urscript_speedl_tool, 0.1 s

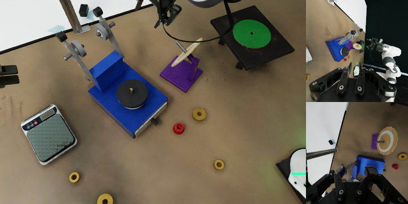R -18 462 501, -35 93 13, 72 36 -59, 74. L -310 393 253, 82 42 39, 38 -91 18, 30. Camera 788, 0 90 43, 100 0 0

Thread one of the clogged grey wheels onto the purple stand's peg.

speedl(in_tool([-0.140, -0.084, 0.028, 0.23, 0.16, 0.03]), a=5) # right
rq_move(46) # right
speedl(in_tool([0.000, 0.000, 0.000, 0.00, 0.00, 0.00]), a=5) # left
rq_move(170) # left
